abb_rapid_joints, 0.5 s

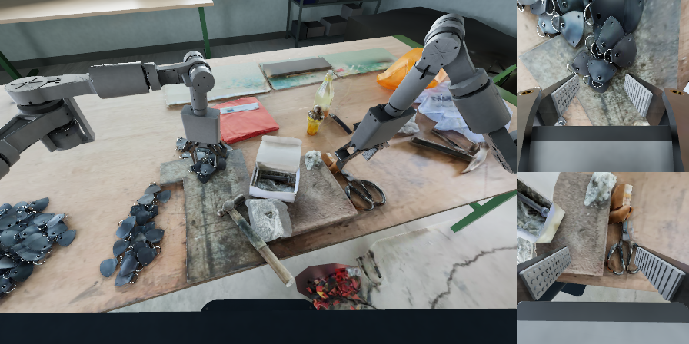R joints -45 64 78 -114 61 122 37, 482 -266 154, 16 7 -98, 38 -93 0, 81. L joints 3 81 -17 -65 -84 91 -63, 562 170 75, 1 10 -99, -9 -99 -10, 64. Torso joints 51. Base. Head 0 50. Camera 61 0 621, 64 0 -77, -1 -100 0
T_ROB_R: MoveAbsJ [-45.0,63.7,78.2,-114.1,61.5,122.1,37.1], vmax, fine, tool0;
T_ROB_R: g_MoveTo 80.6;
T_ROB_L: MoveAbsJ [3.1,81.3,-16.9,-64.7,-84.2,91.1,-63.4], vmax, fine, tool0;
T_ROB_L: g_MoveTo 63.9;
Set_torso [51.0];
Set_base [0.0,0.0,0.0];
Set_head [0.0,50.0];

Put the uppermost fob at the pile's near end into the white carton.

T_ROB_L: MoveAbsJ [4.0,81.2,-16.9,-64.5,-84.0,90.4,-63.9], vmax, fine, tool0;
T_ROB_L: g_MoveTo 65.9;
